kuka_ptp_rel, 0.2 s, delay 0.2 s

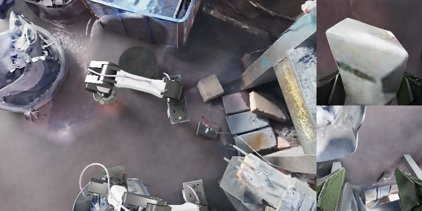R joints 157 127 59 -12 5 -24, -297 -71 321, -12 15 -98, 0 99 15, 87. L joints 156 177 86 18 10 35, -344 391 82, -19 27 -95, 86 51 -3, 70. Camera -121 0 1571, 3 19 -98, 98 -18 0

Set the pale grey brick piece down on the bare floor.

R: PTP_REL {A1 -0.51, A2 2.69, A3 1.02, A4 3.33, A5 -2.50, A6 -1.24}
L: PTP_REL {A1 -0.02, A2 1.19, A3 1.18, A4 -0.03, A5 0.00, A6 -0.02}
L: GRIP(29.0)
